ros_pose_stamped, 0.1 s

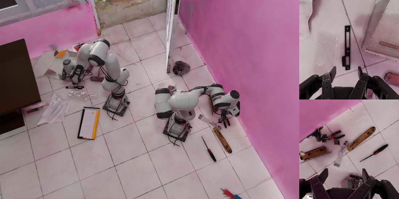R 63 -592 313, -1 0 -100, -98 -21 1, 89. L -38 716 88, 2 1 -100, 90 43 2, 61. Camera -909 -379 2214, 41 17 -90, 39 -92 1
right_pose: {position: {x: 0.0632, y: -0.5924, z: 0.3131}, orientation: {x: 0.779, y: -0.627, z: -0.003, w: 0.003}}
right_gripper: {position: 0.0892}
left_pose: {position: {x: -0.0378, y: 0.7164, z: 0.0881}, orientation: {x: 0.533, y: 0.846, z: 0.009, w: 0.005}}
left_gripper: {position: 0.0614}

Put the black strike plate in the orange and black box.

right_pose: {position: {x: 0.0631, y: -0.5925, z: 0.3130}, orientation: {x: 0.779, y: -0.627, z: -0.003, w: 0.003}}
left_pose: {position: {x: -0.0437, y: 0.7161, z: 0.0453}, orientation: {x: 0.534, y: 0.846, z: 0.002, w: 0.000}}
left_gripper: {position: 0.0486}
